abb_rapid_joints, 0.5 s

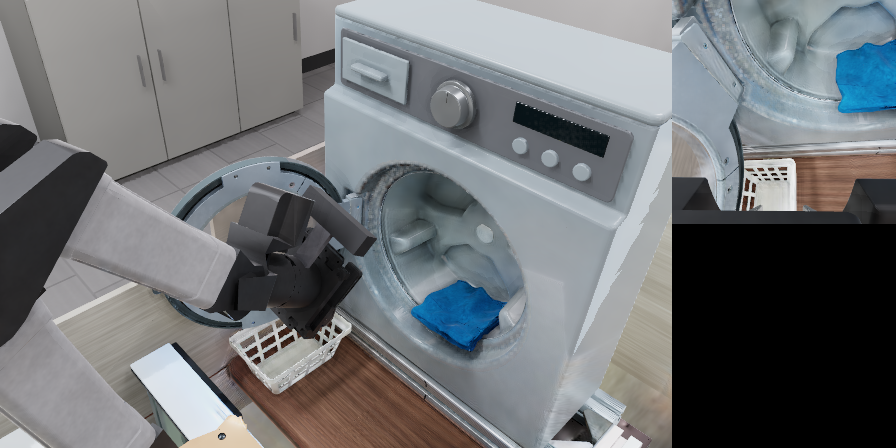R joints 17 76 24 13 4 20, 306 95 144, 77 16 -62, 2 -97 -23, 34. Camera -41 -324 688, 54 59 -60, 74 -67 0
MoveAbsJ [16.6,76.1,24.4,13.1,3.7,20.1], vmax, fine, tool0;
g_MoveTo 34.0;

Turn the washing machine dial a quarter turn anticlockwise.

MoveAbsJ [13.2,50.8,32.2,-9.2,7.3,11.1], vmax, fine, tool0;
g_MoveTo 49.1;
